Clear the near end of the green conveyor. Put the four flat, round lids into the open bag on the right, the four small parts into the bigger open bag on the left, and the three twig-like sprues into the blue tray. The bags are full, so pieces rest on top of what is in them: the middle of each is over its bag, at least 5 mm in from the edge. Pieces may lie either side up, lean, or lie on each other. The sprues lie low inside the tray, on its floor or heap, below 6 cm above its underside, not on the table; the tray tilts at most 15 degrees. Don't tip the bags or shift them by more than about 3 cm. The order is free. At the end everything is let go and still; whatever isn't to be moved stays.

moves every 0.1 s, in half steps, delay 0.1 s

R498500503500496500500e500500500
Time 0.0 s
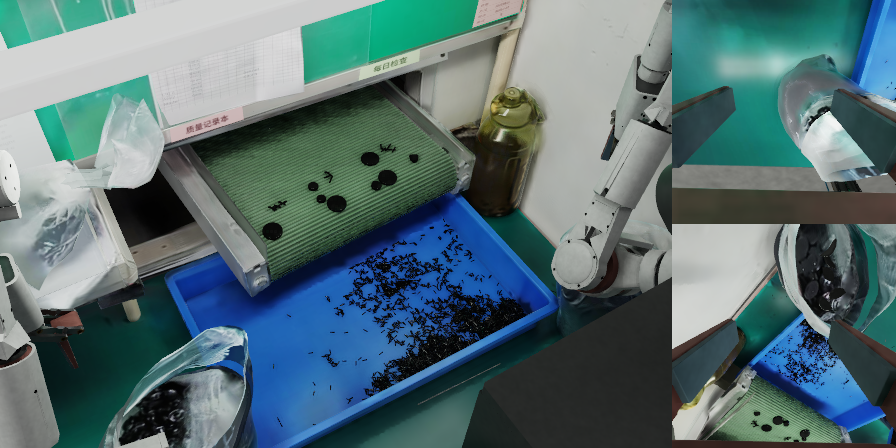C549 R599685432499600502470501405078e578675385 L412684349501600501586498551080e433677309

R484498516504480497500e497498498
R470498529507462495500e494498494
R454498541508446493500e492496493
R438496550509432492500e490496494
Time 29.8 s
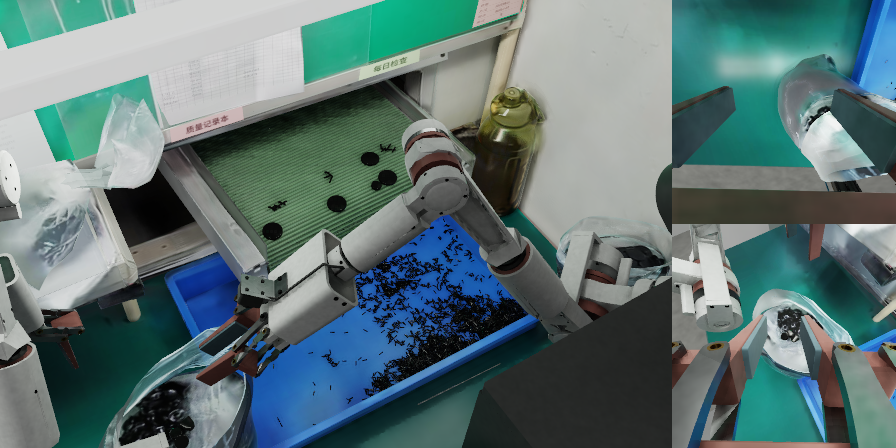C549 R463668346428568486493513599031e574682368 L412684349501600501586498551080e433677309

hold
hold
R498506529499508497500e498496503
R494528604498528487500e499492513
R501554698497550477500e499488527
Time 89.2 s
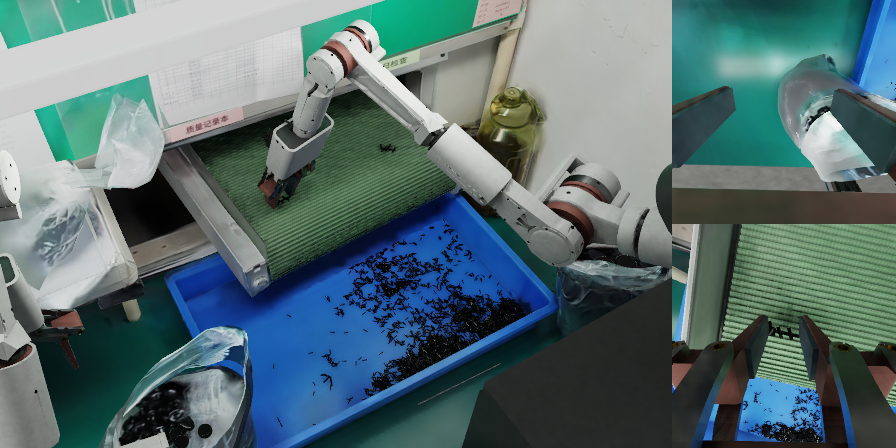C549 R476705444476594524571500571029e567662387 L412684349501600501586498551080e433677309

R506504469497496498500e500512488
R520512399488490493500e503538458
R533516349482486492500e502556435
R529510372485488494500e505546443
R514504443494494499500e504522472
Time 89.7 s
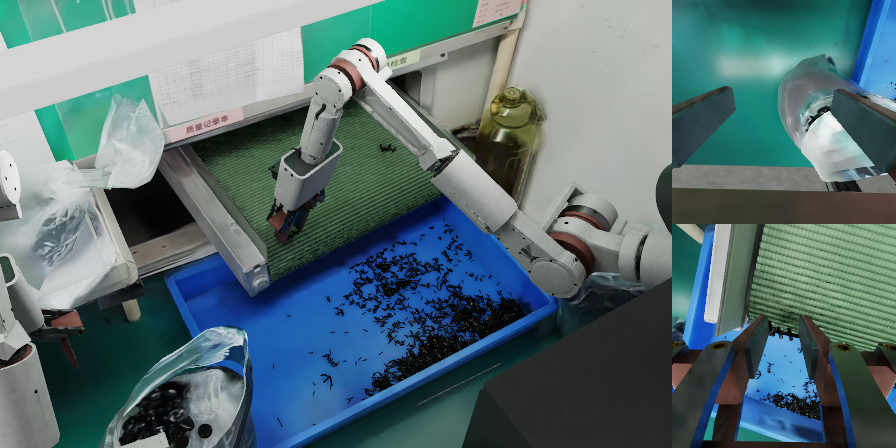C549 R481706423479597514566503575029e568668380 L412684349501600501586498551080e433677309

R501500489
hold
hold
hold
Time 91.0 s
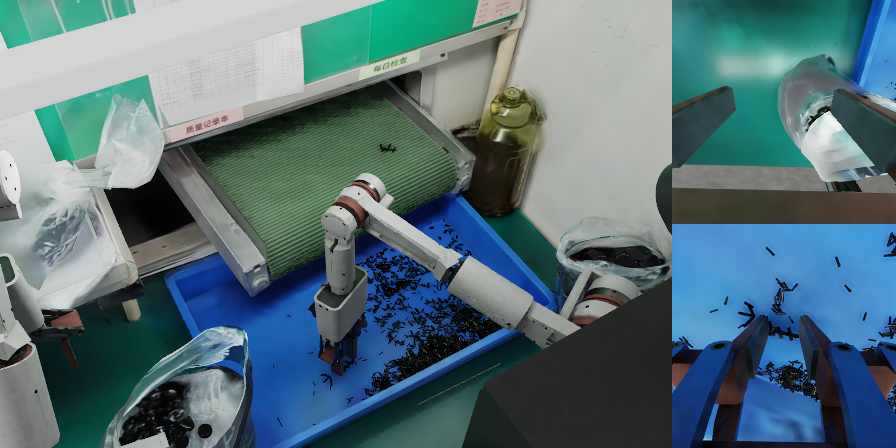C549 R502750394503600496557502582029e578686363 L412684349501600501586498551080e433677309

hold
hold
R500500500500500500514
R500500500500500500512
R500500500500500500508
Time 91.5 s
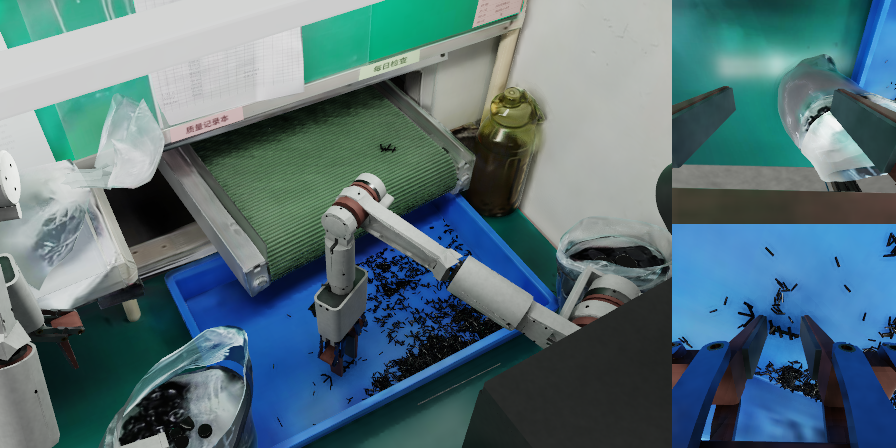C549 R502750394503600496557502582031e578686363 L412684349501600501586498551080e433677309

hold
hold
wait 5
R487448548506510506500e488484516
R469334648521532519500e466452548
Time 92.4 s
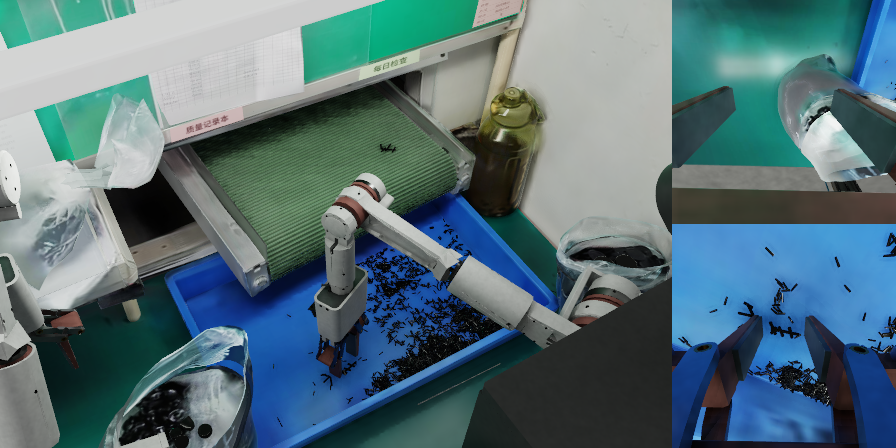C549 R502749396502600496558502582039e577685364 L412684349501600501586498551080e433677309

R473248710532548529500e451424566
R486336627520530521500e470450541
R498400568511518513500e483468522
R504448534503512506500e491482511
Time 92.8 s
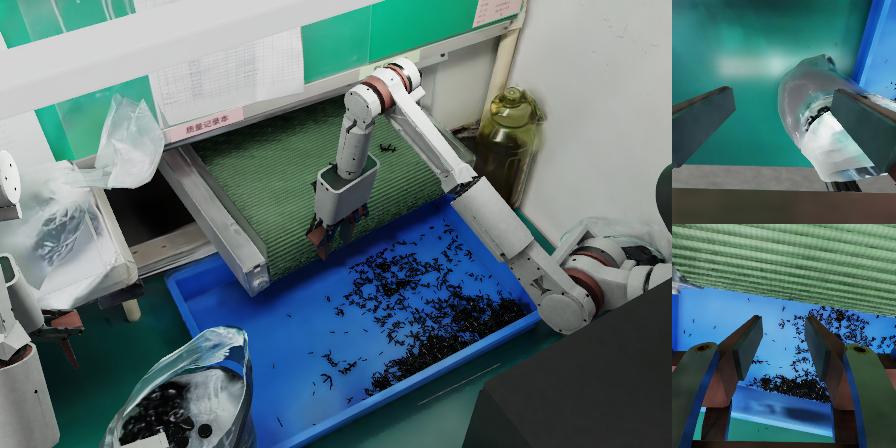C549 R498713426489598514576500565039e571675373 L412684349501600501586498551080e433677309

R498478515503504504500
hold
hold
hold
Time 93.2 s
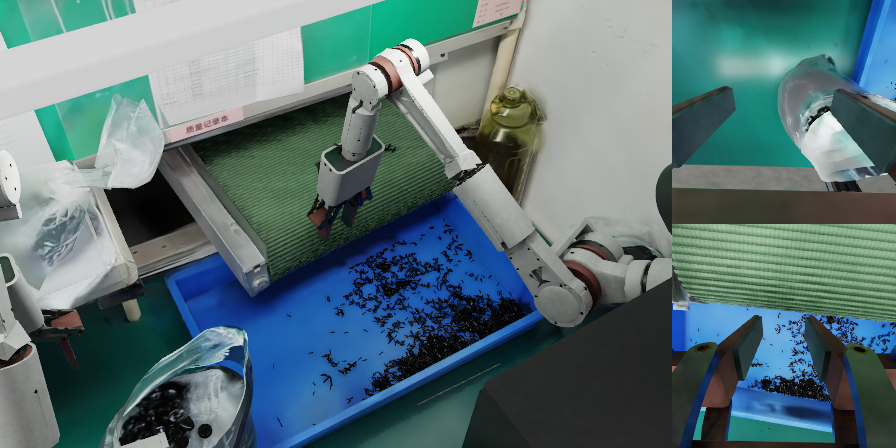C549 R498708430487598516578500563039e570674375 L412684349501600501586498551080e433677309

hold
R517494563506512506500e507500513
R573484700521536516500e523500541
R645476793531554518500e538500563
R607486680518534508500e525500542
R578492602510520503500e516500525
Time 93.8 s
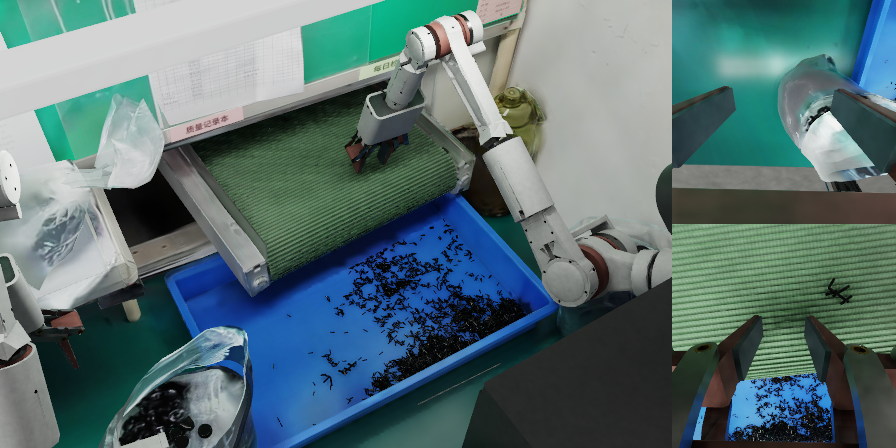C549 R516705468485593534591500542039e574674381 L412684349501600501586498551080e433677309

R540494555507510504500e508500511
R519500520
hold
hold
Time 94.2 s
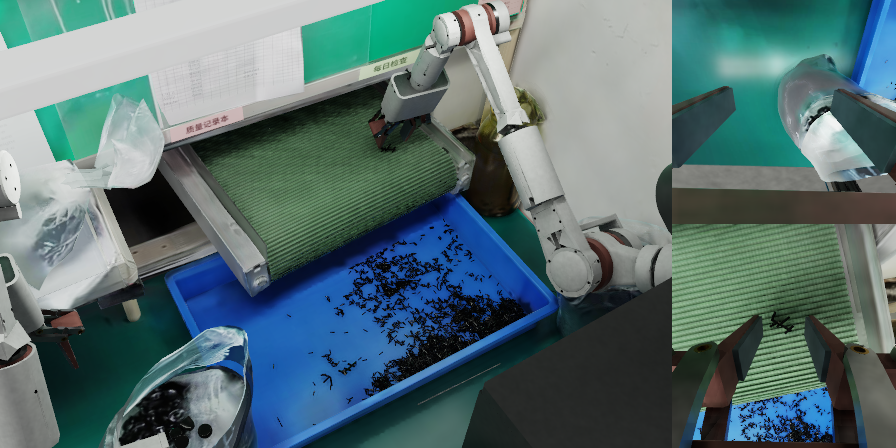C549 R523704478486591538594500535039e576674384 L412684349501600501586498551080e433677309

hold
R498508503500496500500
R497516505500492500500
R500520504
R500520504e528512523
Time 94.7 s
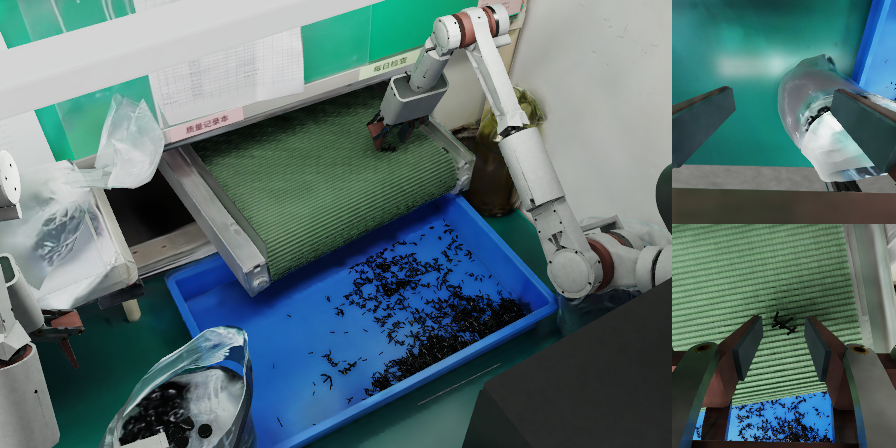C549 R522706479484591538592500539039e577675384 L412684349501600501586498551080e433677309

R500512504e530510528
R506510510
R501514507
R498514503
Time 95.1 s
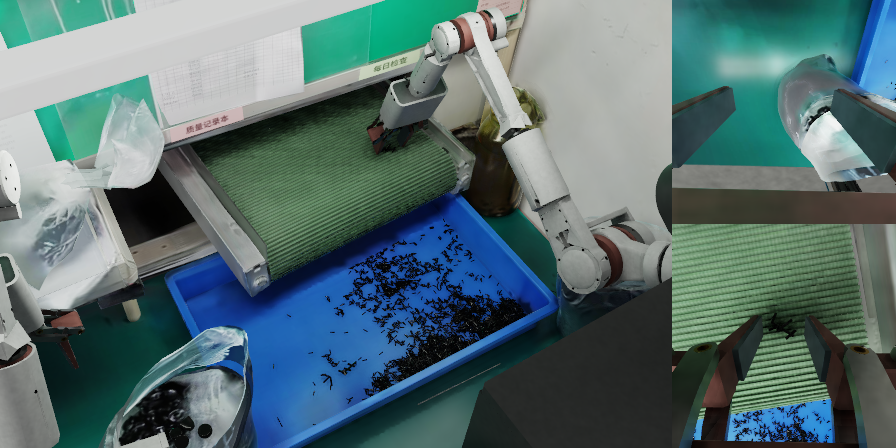C549 R522709480484591538592500539039e581676387 L412684349501600501586498551080e433677309

R499508502498500499482e513502514
R500502500498500499482e513502514
R503500502501500498487
R499498502
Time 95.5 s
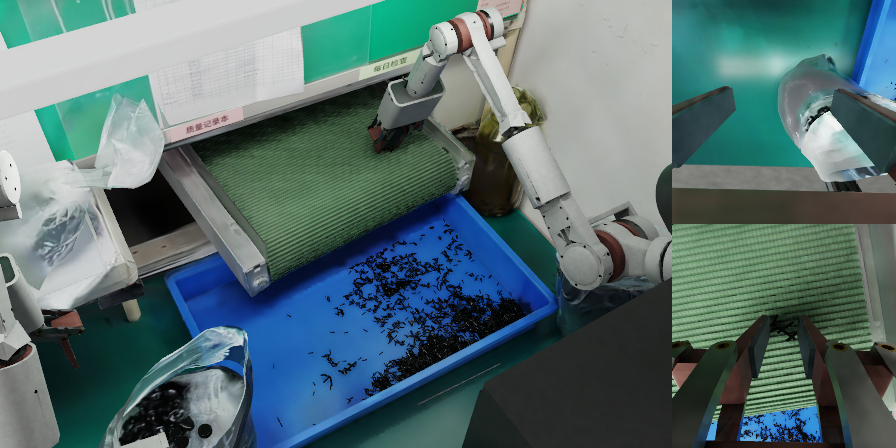C549 R521709480483591537592501539026e582676389 L412684349501600501586498551080e433677309

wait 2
R505490496500500500506
R505480491
R506476490
R503474490e513500517
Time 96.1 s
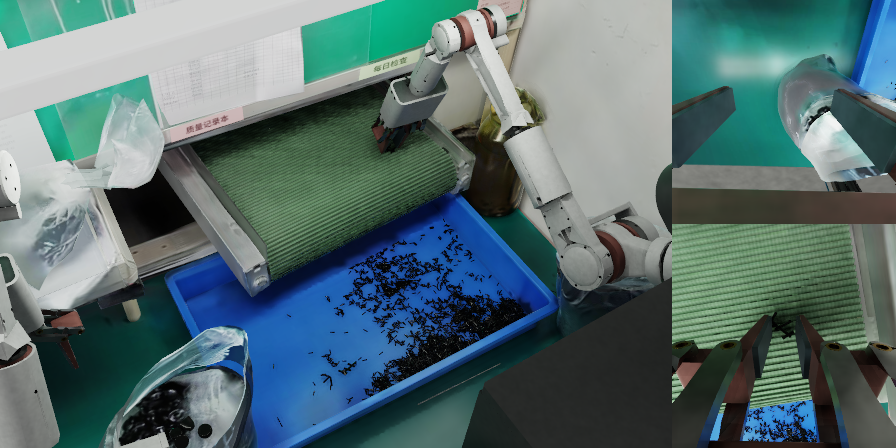C549 R523707479484591537592500539022e582676389 L412684349501600501586498551080e433677309

R502478492500502500514e516500521
R506488501
R502496501500500500496
R502498501500500500488
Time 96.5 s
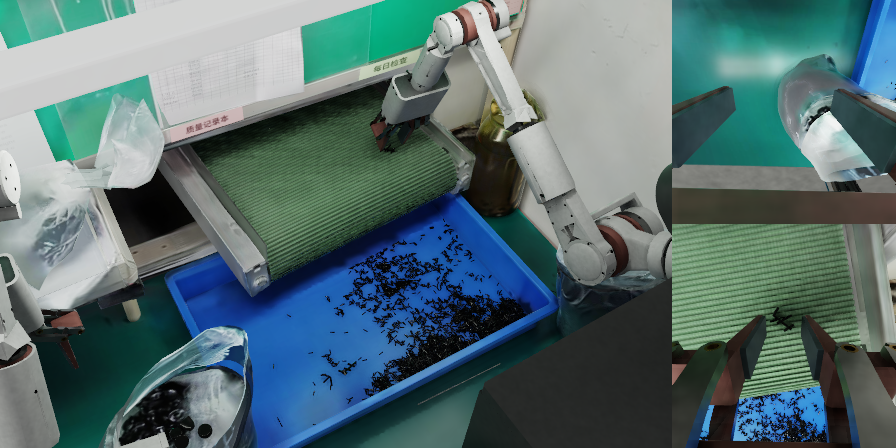C549 R523704477485592537592500539033e583676391 L412684349501600501586498551080e433677309

R502498501500500500490
hold
hold
hold
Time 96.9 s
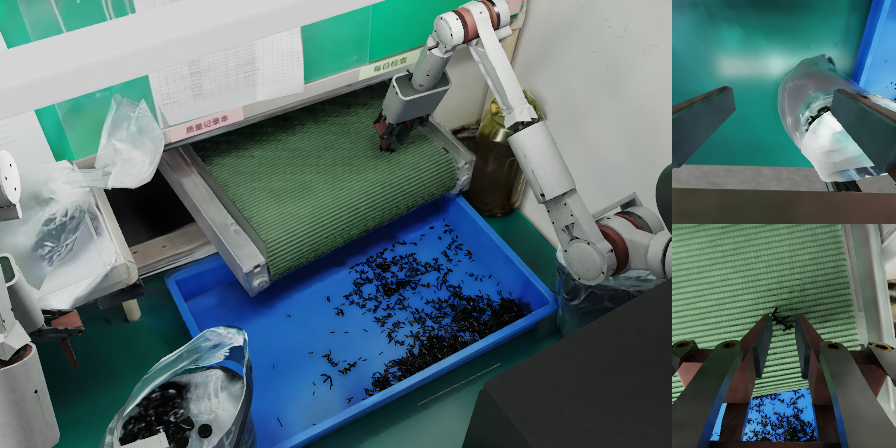C549 R523704477485592537592500539022e584676391 L412684349501600501586498551080e433677309

R500500500502500501520
R500500500502500501520
R500500500500500500514
hold
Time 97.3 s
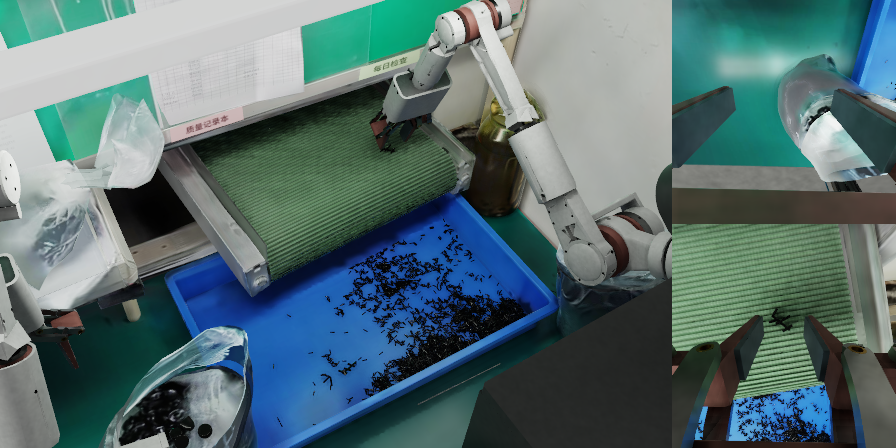C549 R523703477484591538592500539039e584676391 L412684349501600501586498551080e433677309

hold
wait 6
R497502501502508501500e490498490
R495502502506528501500e470496467
R493504496508540502500e454492451
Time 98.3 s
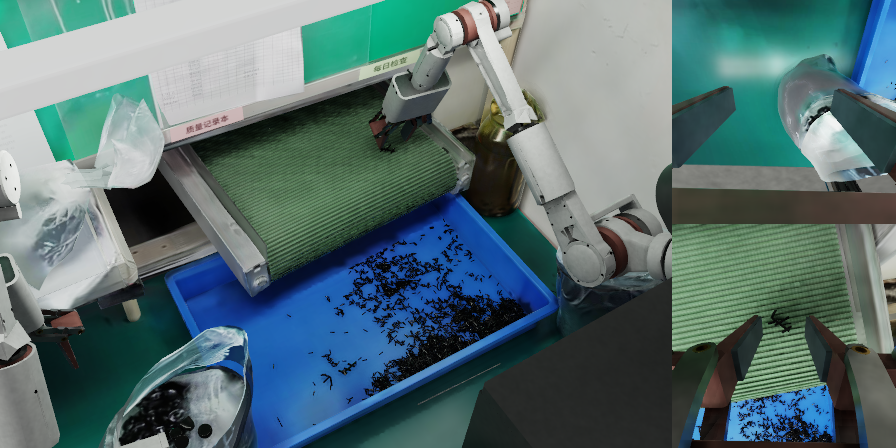C549 R524704478486591540594500533040e582676389 L412684349501600501586498551080e433677309

R492502493505532503500e463492456
R493502492502512501500e481496480
R496500495
hold
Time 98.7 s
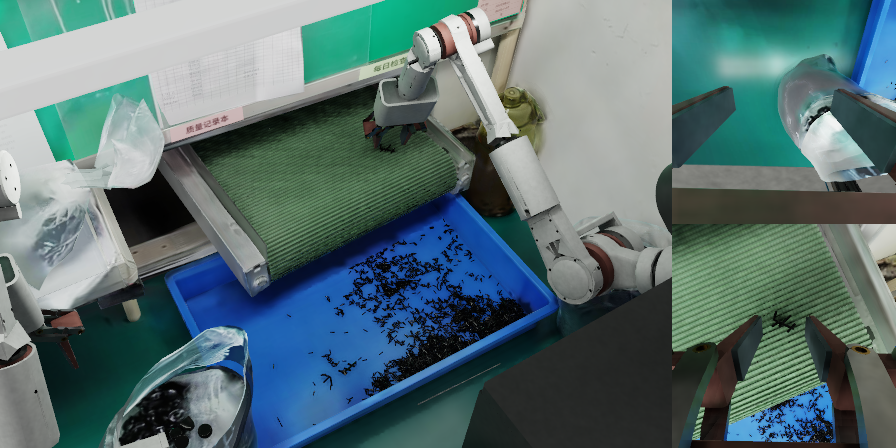C549 R522704477493589545599500516040e576675383 L412684349501600501586498551080e433677309

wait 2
R500510504500496500500
R499518506500492500500
R501520507
R500520509e527510525
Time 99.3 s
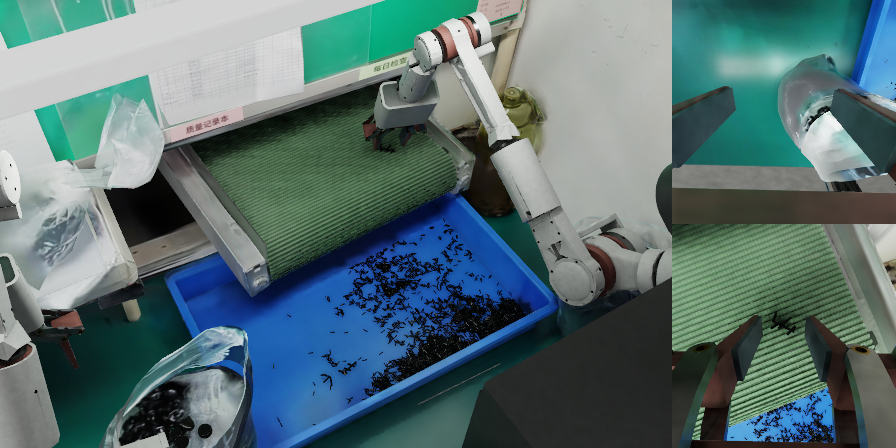C549 R522706478492589545598499519040e578676383 L412684349501600501586498551080e433677309

R500512504e529508530
R506510510
R500512509
R499514506
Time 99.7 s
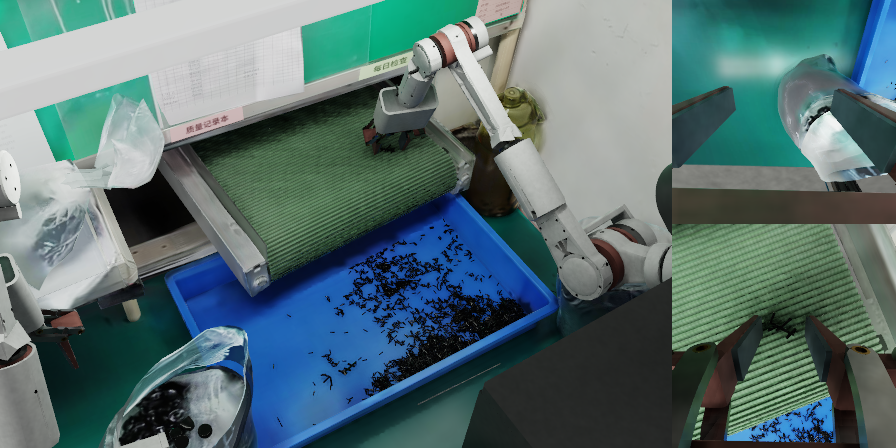C549 R522709479492589545598499520040e581678387 L412684349501600501586498551080e433677309

R501508503500502500481e512502511
R502502501500502500481e512502511
R503502502500500500487
R502502501
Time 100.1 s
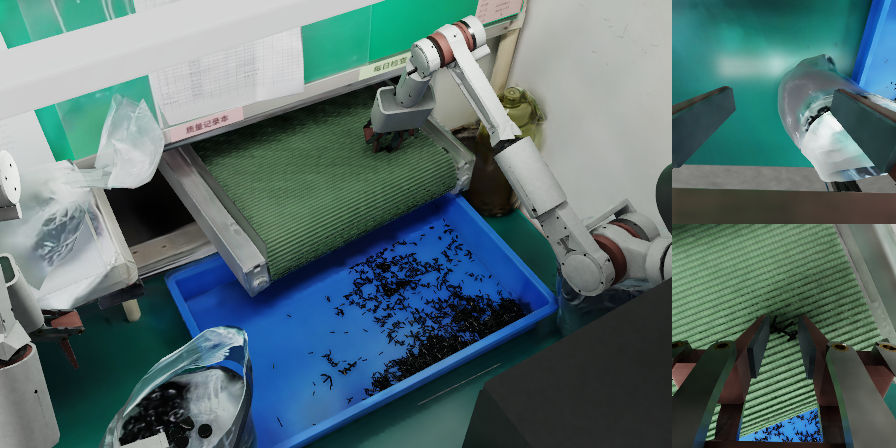C549 R521709480491589545598501519027e583678388 L412684349501600501586498551080e433677309

hold
hold
R503490495500500500506
R504480489
R502476488
